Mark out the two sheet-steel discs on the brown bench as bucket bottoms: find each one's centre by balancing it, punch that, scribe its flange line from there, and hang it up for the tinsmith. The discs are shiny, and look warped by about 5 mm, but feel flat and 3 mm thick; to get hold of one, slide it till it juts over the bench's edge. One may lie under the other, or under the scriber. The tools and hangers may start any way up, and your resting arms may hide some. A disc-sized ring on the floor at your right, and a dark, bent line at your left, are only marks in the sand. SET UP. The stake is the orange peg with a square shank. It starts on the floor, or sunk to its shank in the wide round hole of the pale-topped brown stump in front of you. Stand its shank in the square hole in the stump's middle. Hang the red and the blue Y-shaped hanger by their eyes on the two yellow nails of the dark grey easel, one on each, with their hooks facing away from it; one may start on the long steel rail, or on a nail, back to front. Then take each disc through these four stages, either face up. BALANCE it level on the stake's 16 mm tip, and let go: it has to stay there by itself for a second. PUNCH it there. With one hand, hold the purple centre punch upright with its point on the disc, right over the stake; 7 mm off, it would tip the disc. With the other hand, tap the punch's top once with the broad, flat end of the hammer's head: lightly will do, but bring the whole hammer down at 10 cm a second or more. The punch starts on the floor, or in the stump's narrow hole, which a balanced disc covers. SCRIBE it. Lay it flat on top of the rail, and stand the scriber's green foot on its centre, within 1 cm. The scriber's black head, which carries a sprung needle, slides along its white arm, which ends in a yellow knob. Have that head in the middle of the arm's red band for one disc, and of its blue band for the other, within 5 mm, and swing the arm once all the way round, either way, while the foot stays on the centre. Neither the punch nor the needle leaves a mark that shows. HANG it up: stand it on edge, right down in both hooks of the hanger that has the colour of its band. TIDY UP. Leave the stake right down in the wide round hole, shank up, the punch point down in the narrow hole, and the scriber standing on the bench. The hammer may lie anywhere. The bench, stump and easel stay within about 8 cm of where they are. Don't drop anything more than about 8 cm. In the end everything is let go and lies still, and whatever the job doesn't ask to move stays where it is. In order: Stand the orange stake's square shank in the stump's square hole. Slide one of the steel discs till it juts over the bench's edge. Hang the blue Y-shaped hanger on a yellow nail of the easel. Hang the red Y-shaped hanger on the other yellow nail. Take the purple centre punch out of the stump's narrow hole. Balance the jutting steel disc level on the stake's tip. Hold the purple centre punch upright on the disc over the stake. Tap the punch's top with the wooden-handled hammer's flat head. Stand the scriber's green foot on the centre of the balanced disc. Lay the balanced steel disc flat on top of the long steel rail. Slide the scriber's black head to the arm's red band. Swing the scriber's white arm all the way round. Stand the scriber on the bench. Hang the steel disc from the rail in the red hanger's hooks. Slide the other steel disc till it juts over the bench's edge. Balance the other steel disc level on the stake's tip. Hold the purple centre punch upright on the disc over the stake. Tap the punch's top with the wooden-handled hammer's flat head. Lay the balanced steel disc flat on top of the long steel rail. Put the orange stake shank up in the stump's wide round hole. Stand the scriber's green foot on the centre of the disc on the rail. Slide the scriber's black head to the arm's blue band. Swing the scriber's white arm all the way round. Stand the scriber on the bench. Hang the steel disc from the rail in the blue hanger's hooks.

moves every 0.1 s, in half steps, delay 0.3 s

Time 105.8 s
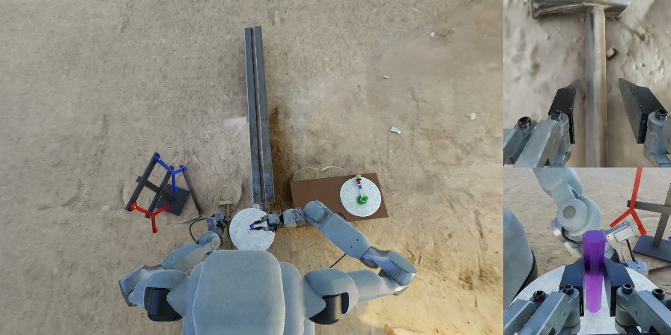C569 R490792291408534482481500598016e617733242 L456871318518582554596474508033e384759228

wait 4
L500502500
L500506502
L502508504
L502506506
L502504508
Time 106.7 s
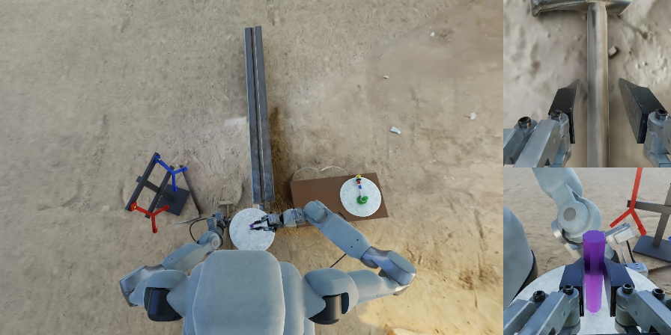C569 R490792291408534482481500598016e617733242 L456872318518583554596474508033e384759228

L500506506
L502506506
L502506506
L502502504500498500500
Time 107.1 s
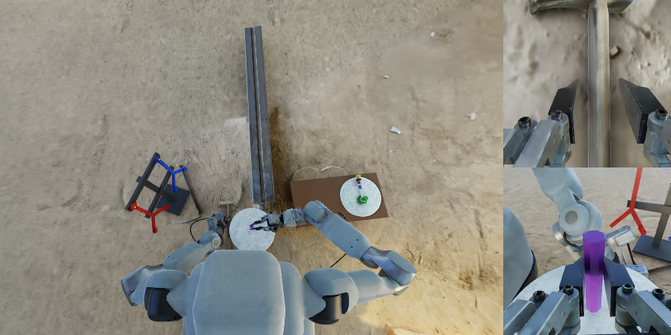C569 R490792291408534482481500598016e617733242 L456874319518583554596474508033e385760229

hold
L500498502500500500467
L500498502500500500467
L500500502500500500478
